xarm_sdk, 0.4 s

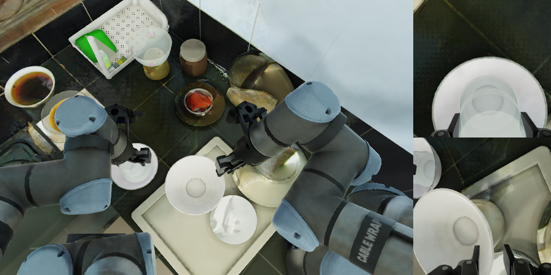R 232 -59 139, -15 43 -89, 31 -84 -45, 30. L 270 204 80, 2 -1 -100, 0 -100 1, 67. Camera 74 -5 759, 38 -1 -93, 0 -100 1
right.set_servo_cartesian([231.9, -58.7, 139.4, -153.1, -0.3, 20.3])
right.set_gripper_position(290)
left.set_servo_cartesian([270.5, 204.3, 80.2, 179.5, -1.1, -0.2])
left.set_gripper_position(653)

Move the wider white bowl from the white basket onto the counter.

right.set_servo_cartesian([226.4, -49.7, 115.7, -153.4, 0.2, 20.3])
right.set_gripper_position(0)
left.set_servo_cartesian([270.5, 204.3, 80.4, 179.5, -1.1, -0.1])
left.set_gripper_position(263)
